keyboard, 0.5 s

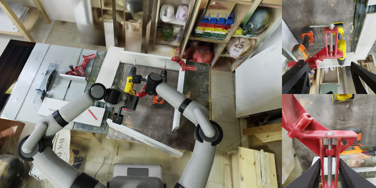R 69 889 438, -7 100 2, 30 0 95, 29. L -53 822 356, 12 93 35, -95 0 32, 68. Camera 1172, 1 90 43, 100 -2 0

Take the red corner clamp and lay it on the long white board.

R> a1 x29 L> a3 f42 w8
